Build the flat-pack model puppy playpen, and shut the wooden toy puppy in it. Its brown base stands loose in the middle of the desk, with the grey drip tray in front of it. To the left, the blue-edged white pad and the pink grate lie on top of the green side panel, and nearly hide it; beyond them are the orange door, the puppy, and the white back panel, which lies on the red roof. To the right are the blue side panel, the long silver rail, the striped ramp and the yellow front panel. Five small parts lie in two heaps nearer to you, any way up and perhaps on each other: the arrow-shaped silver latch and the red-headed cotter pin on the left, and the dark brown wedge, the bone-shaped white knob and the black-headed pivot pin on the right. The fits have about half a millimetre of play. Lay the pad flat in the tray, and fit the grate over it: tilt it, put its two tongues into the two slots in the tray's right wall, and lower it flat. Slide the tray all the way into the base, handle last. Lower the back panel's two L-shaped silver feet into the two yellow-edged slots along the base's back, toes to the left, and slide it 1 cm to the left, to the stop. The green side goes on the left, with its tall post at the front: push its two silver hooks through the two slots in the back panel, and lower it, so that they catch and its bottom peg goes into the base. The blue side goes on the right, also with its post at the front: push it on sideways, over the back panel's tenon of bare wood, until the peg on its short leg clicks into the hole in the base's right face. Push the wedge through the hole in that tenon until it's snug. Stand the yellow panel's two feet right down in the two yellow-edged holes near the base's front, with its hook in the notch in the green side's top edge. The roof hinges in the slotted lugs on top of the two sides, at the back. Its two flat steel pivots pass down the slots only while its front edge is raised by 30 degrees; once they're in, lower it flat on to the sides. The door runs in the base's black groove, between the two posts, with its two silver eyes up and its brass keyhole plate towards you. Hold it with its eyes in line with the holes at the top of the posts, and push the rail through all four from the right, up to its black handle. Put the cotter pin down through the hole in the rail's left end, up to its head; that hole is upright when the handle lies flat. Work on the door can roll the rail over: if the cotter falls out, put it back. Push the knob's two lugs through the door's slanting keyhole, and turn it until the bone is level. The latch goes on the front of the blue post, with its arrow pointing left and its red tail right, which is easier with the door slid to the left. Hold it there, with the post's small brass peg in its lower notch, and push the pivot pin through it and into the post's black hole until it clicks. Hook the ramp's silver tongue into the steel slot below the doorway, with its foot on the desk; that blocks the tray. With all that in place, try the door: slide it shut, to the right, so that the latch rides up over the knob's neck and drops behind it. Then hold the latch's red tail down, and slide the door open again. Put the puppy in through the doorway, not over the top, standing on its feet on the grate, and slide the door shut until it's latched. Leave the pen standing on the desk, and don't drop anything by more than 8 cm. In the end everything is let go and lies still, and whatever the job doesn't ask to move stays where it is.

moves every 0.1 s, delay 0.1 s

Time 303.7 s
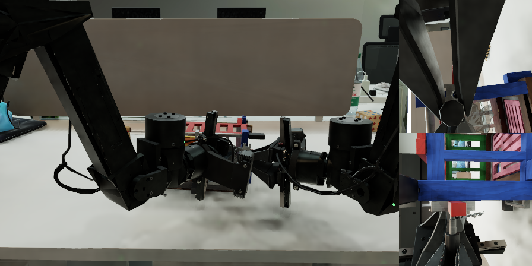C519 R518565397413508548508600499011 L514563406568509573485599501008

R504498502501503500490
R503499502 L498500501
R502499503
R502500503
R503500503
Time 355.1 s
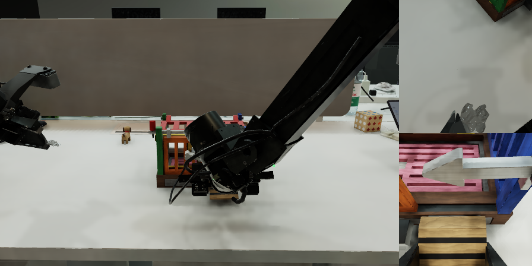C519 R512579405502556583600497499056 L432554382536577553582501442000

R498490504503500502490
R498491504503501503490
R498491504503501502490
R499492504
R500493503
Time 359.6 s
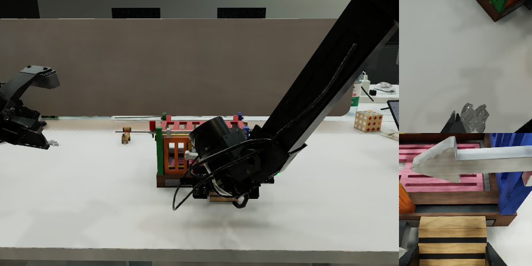C519 R512581406500554584600501500056 L432554382536577553582501442000

R500501501500500499513 L501501499499501500500
R500495490500500500512 L521508503504495505500
R500488480 L542515506508488509500
R507483467499498499500 L550514516515481505500
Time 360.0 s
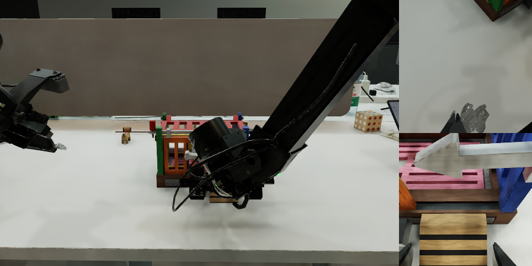C519 R512580404499554584600500500068 L438556382533577554582505443000

R515483460498497497500 L545509525520477499500
R528486456495493494494 L545504530521478492500
R535488455493489493494 L546501531521480487500
R541486461492481491486 L547500532519483484500
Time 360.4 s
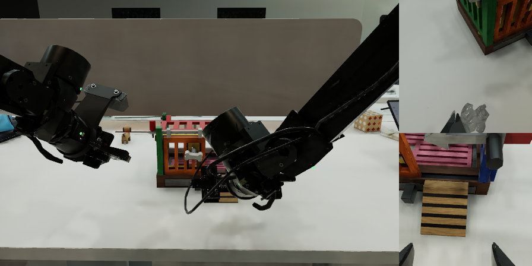C519 R516574392496556583600498506066 L456562388520567571590516459000

R543484466491475489489 L547499532517485483500
R541480480493469488483 L548497532514488484500
R537481488495463487488 L549495532512490485500
R529482501500460488483 L529492521509494490500
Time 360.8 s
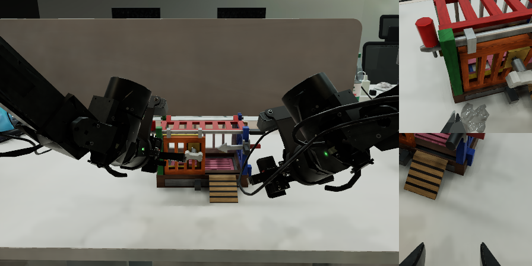C519 R535564382478564573592489537045 L478566401518548586597505477000

R521482509503458490489 L508494509505496495500
R509481522509458492483 L497493504503497498500
R499481529513458495488 L497496502502497499500
R487486537516463497484 L498497502
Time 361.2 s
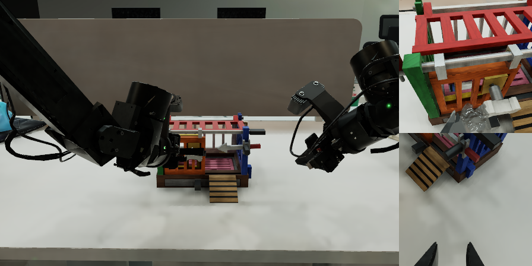C519 R543557389457565563570479569026 L484565404519543588598500479000

R478486543519467499489 L498497502
R468491545518474500485 L498498501
R462495545516480500491
R474497526510488501500
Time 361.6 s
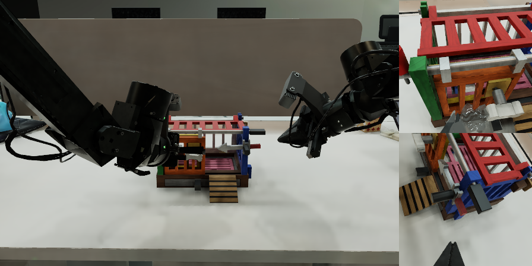C519 R534554407434555552535461585000 L483565405517542589598500481000

R488496508505494501500
R496495499502498502500
R498497499
R498498499
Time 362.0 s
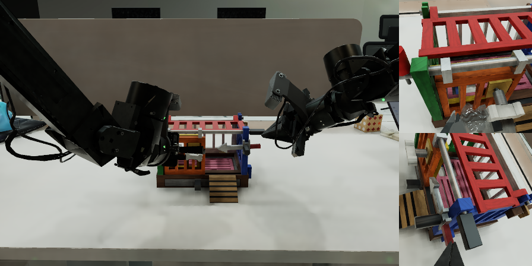C519 R529554411431551551530456585000 L483565405517542589598500482000

R498498498
R499499498
R499499499
hold
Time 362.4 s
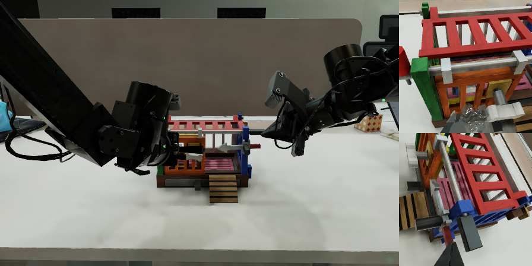C519 R529553411430550551530456585000 L483565405517541589598500482000

hold
hold
L500502509
L500504518500500501500
L502505520
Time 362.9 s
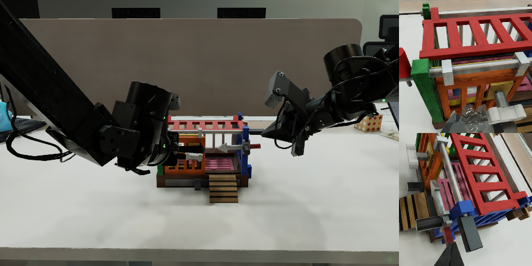C519 R529553411430550550530456585000 L482565406516541590598500482000

L503504516
L509503510
L515502507
L521501503
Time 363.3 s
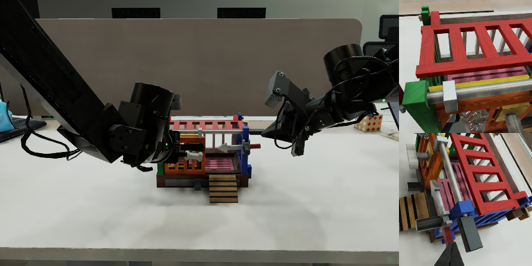C519 R529553411430550550530456585000 L483566412515542590599500483000

L525501500
L527502499
L525502499
L516502499
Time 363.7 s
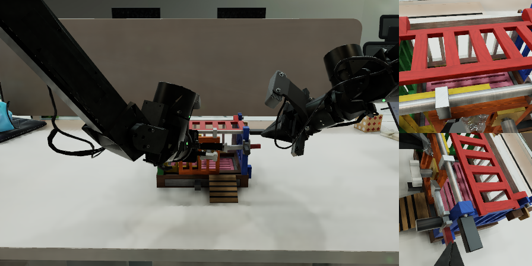C519 R529553411430550550530456585000 L491566413516541590598500482000

L513502499
L513502500
L514503500
L510502500
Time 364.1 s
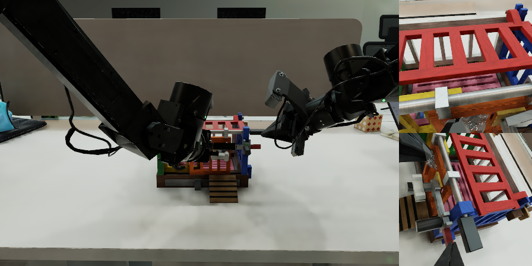C519 R529553411430550550530456585000 L498566413516541590598500482000

L508502499
L509502499
L508502499
L508502500
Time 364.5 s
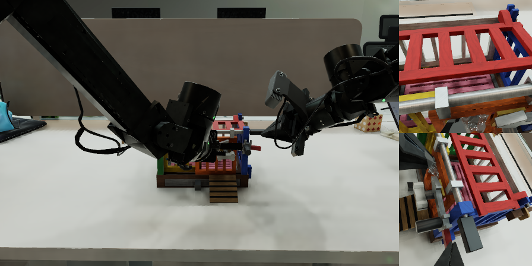C519 R529553411430550550530456585000 L501566413516541590598500482000

L508502500
L507503499
L504502499
L502502500
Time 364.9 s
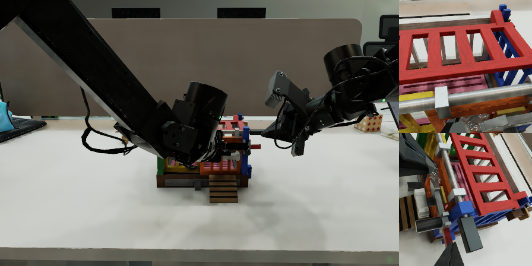C519 R529553411430550550530456585000 L503566412516541590598500482000

L502502500
L502502500
L502502500
L501502500
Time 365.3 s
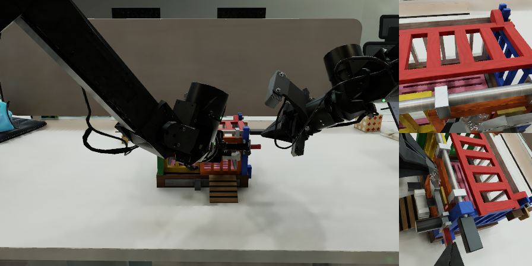C519 R529553411430550550530456585000 L503566413516541590598500482000

hold
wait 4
R496504503
R493507505499499500500
R493508505
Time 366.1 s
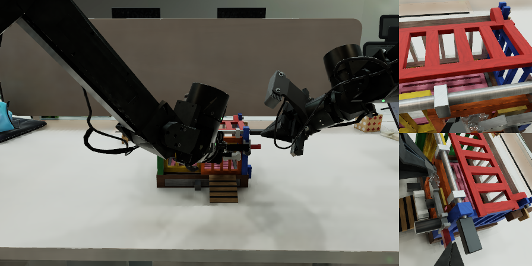C519 R528554411430550550530456585000 L503567413516542589598501482000

R495508504
R496508504
R497507503
R499507502
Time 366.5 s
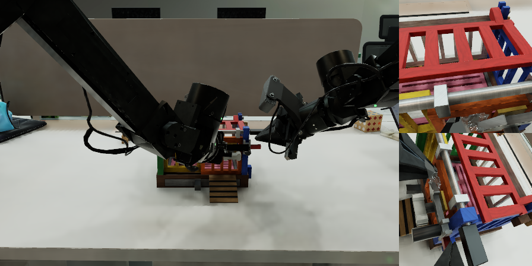C519 R526556412429550549529457586000 L503567413516542589598501482000

R500508501
R500510500
R500511500
R500508500
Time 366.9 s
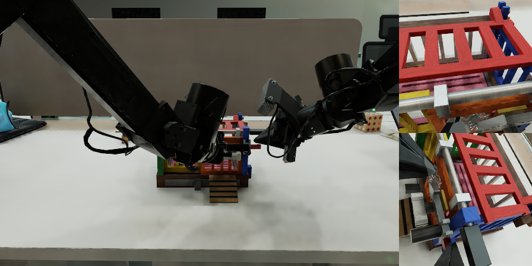C519 R526557413429550549529457585000 L503567413516542589598501482000

R501506500
R501505500
R501505500
R501505500
R501505500
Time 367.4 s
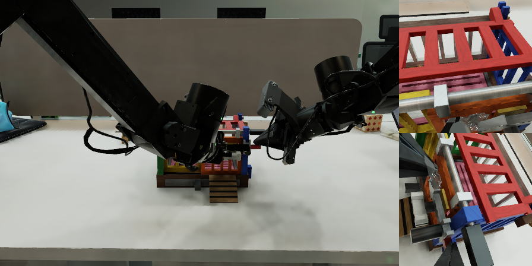C519 R526558413429550550529456585000 L503567413516542589598501482000

R501504500
R500503500
hold
hold
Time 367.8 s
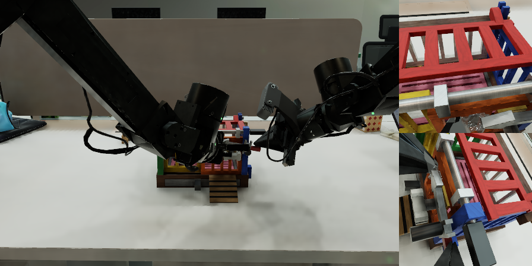C519 R526559413429550550529457585000 L503567413516542589598501482000

hold
hold
L489500501
L478500502
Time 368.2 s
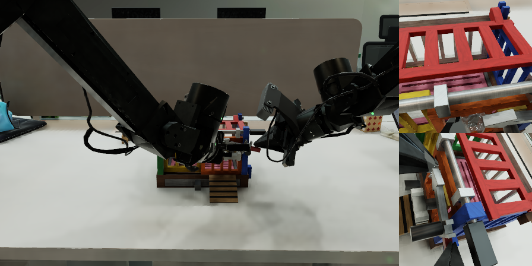C519 R526559413430551550529457585000 L503567413516542589598501482000

L471499502
L470496503
L482496501
L484496501
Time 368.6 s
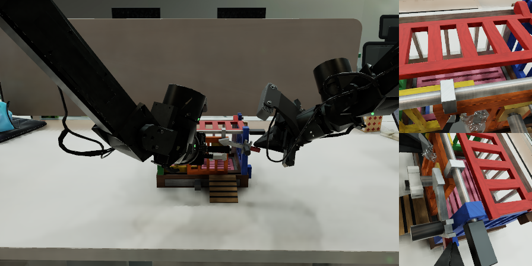C519 R526559413430551550529457585000 L495568412517543589598500481000

L483497501
L482497501
L488497501
L490498501
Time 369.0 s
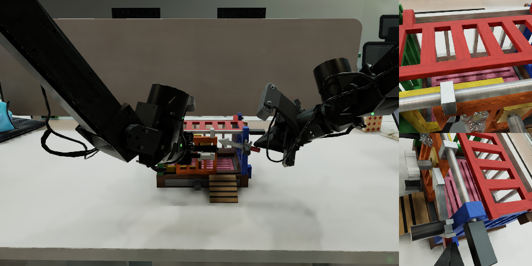C519 R526559413430551550529457585000 L489567412517543589598500481000

L490498500
L488498501
L490497501
L491497501
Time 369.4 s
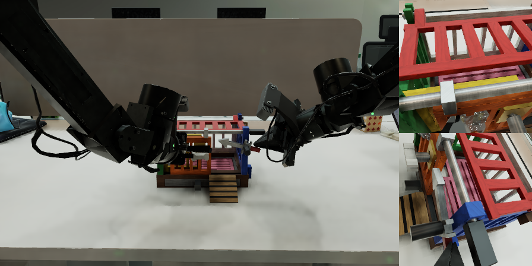C519 R526559413430551550529457585000 L486567412517543589598500481000

L490497500
L491498500
L494498500
L497498500
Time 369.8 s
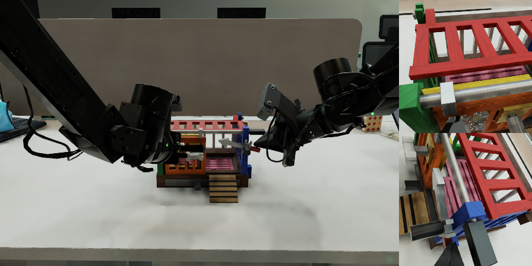C519 R526559413430551550529457585000 L483567412517542589598500481000

L497498500
L497498500
L498498500
L498498501
L499498501
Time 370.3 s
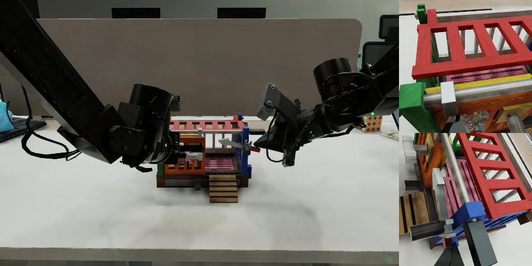C519 R526559413430551550529457585000 L483567412517542589598500481000

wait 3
R500494499 L500497492
R501489499500500501500 L501495484
R507483494 L490494481
R513480490 L478496482499499500500
R525483482497503500500 L461500498499498500514
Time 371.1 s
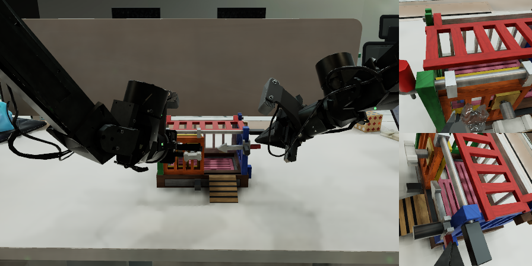C519 R526557412429550550529457585000 L482564408517541590598501481000

R534489475493506500500 L453503512499499500507
R541495471486514500500 L450505521500500500505
R544499469481519501500 L454504523501501499500
R545503469478525501500 L458505527502502498505
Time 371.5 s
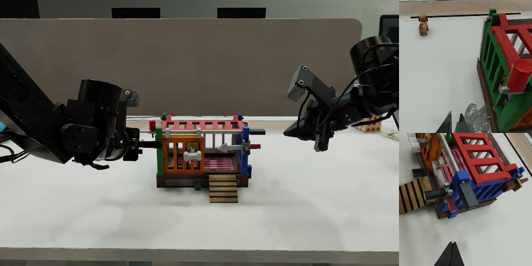C519 R541551404436555553540465585000 L460564412511540591599501488006

R545505469476527502500 L459506531502501499505
R545505469477527502500 L463508536502501499508
R545504469477527503500 L466505541504500499506
R544502469481524503500 L474508545505500499509
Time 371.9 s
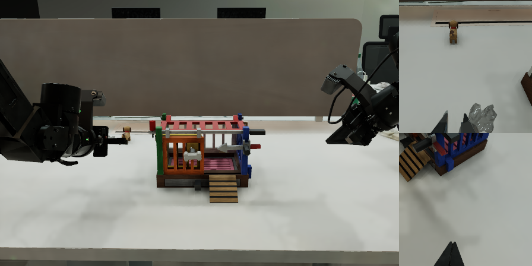C519 R559552394453569555567487573000 L442567424509538592600500491014

R543502469484520503500 L480509549505500499507
R526502479490511502500 L496511552505500499510
R509500490495504501500 L507512554505499500507
R499499497 L525514548504499500510
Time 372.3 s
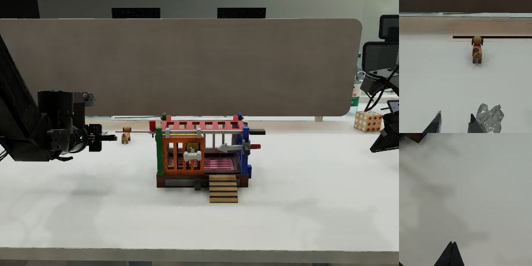C519 R573553387464577552582500557000 L433570440506533594600500494024

R499498499 L535515543504499500507
R500498499 L526509524
R500498499 L510504508
L499500502
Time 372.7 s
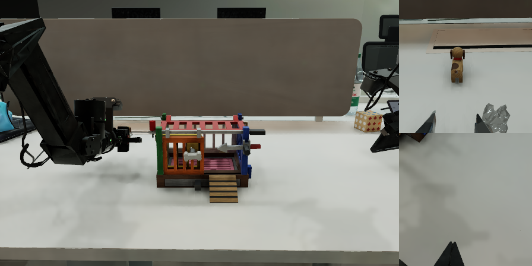C519 R573553386464578552582500557000 L444576456505529596600502494033

hold
L502500501
L503500501
L502501500
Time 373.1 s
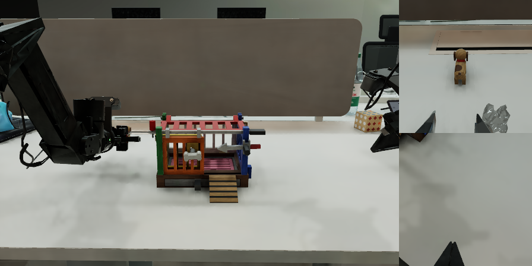C519 R573552386464578551582501557000 L443575457504528596600502495033

L501502500
hold
hold
hold
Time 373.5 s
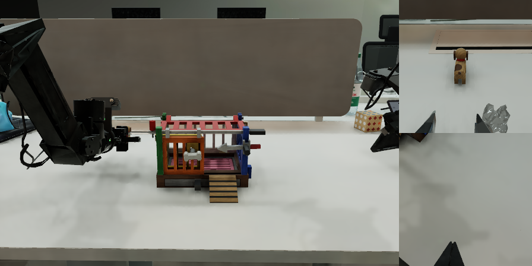C519 R573552386464578551582501557000 L443576457504528596600501495033

hold
L501504514
L501508528
L501513532498502501500
L500514528498502501500
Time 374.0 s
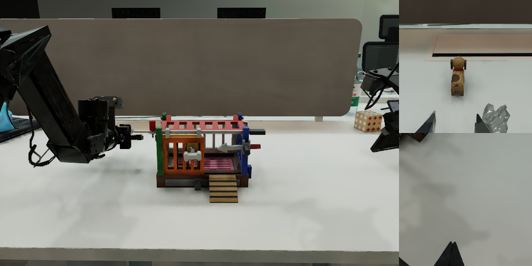C519 R573552386464578551582501557000 L444577464505527596600501495033

L500510519
L501509515
L501507515
L500506514
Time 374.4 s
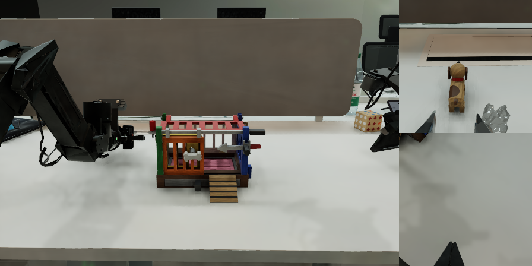C519 R573552386464578551582501557000 L444580472506527596600500493033

L499505508
L500504506
L500504506
L500504507
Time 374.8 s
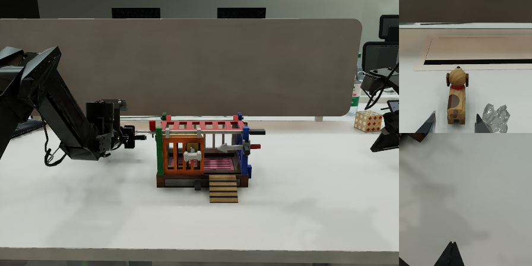C519 R573552386464578551582501557000 L444581475506527596600500493033

L500504507
L500503504
L500504504
L500503505
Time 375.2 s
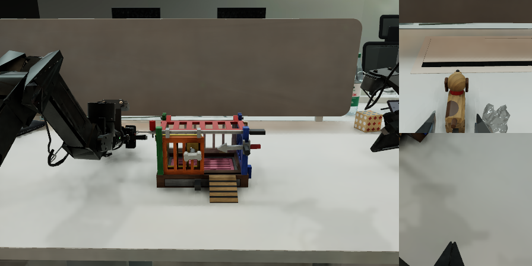C519 R573552386464578551582501557000 L444582478506528596600500493033

L500503504
L499502501
L499502500
hold
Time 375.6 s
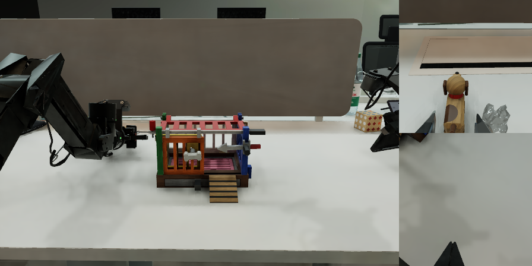C519 R573552386464578551582501557000 L444582479506528596600500493033

L499502500499501501467
L499502500499501501467
L499501500499500501480
L500501500499500501485
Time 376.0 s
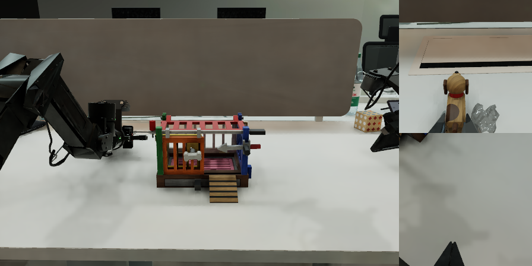C519 R573552386464578551582501557000 L444582479507528596600501492016

L500501500499500500485
L500501500500500500485
hold
hold
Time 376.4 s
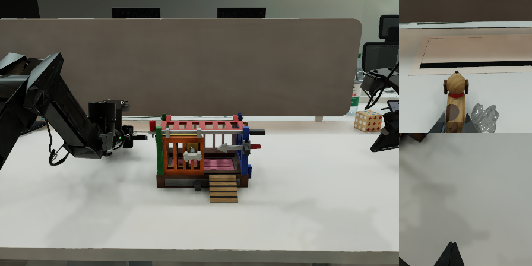C519 R573552386464578551582501557000 L444582479507528596600501492016

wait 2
L499488498
L499475496
L496471484
L494469474501499499490
L492474468
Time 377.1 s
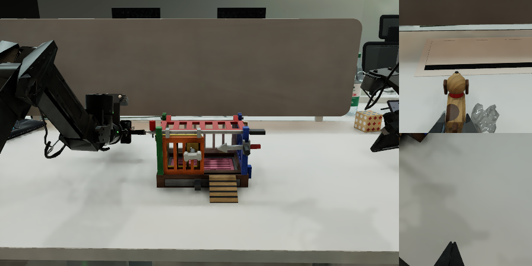C519 R573552386464578551582501557000 L443577475507531595600501492016

L495481480
L495481480
L494482472
L493478466502499499490
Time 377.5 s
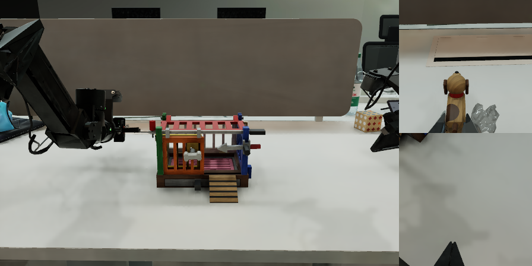C519 R573552386464578551582501557000 L441573464506532595600501493016

L496479479503499499490
L497482479
L498485471
L498481465501499499490
